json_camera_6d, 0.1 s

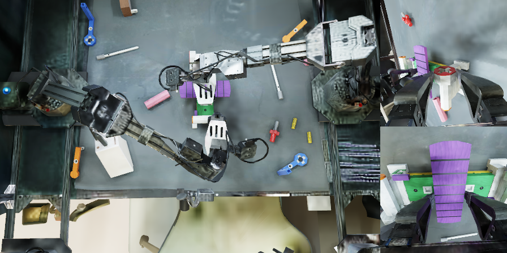R 49 -122 1019, 1 16 99, -3 -99 17, 54. L 87 -17 988, 18 -57 80, 2 82 57, 38. Camera 1039, -1 -18 -98
{"right": {"position": [0.049, -0.122, 1.019], "rotation": [-1.000, 0.028, 0.006, -0.027, -0.986, 0.165], "gripper": 0.054}, "left": {"position": [0.087, -0.017, 0.988], "rotation": [0.983, 0.091, -0.157, 0.016, 0.819, 0.573], "gripper": 0.038}}

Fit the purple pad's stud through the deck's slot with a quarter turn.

{"right": {"position": [0.051, -0.123, 1.019], "rotation": [-1.000, 0.027, 0.003, -0.026, -0.986, 0.166], "gripper": 0.012}, "left": {"position": [0.086, -0.019, 0.991], "rotation": [0.985, 0.091, -0.148, 0.010, 0.820, 0.572], "gripper": 0.000}}
